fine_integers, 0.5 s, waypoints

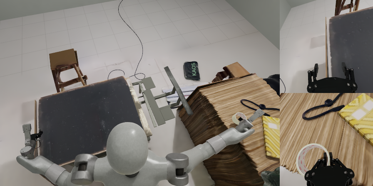R 358 -840 141, 42 -56 -71, -80 -61 1, 8. L 288 733 86, 72 38 -58, 32 -93 -20, 70. Camera -98 -23 1304, 52 -2 -86, -1 -100 2
35818,-83960,14069,23519,-11600,9680,777,28798,73345,8608,-25152,-2986,-12277,6953

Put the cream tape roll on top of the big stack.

35932,-84035,12558,23530,-11603,9691,0,28800,73334,8621,-25151,-2975,-12278,7056
